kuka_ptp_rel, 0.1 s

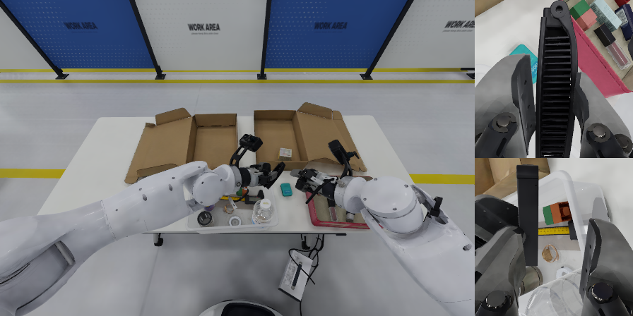R joints -67 -50 65 -110 5 44 34, 494 -150 188, 63 47 -62, -20 -67 -72, 36. L joints 20 -65 0 -77 -8 -2 -13, 517 -78 169, 40 -80 -45, -65 -59 48, 24. Camera 214 24 682, 58 2 -82, 1 -100 -1

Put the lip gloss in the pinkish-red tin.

R: PTP_REL {A1 -0.09, A2 -0.98, A3 0.20, A4 0.42, A5 0.13, A6 -0.37, A7 -0.50}
R: GRIP(37.2)
L: GRIP(18.7)
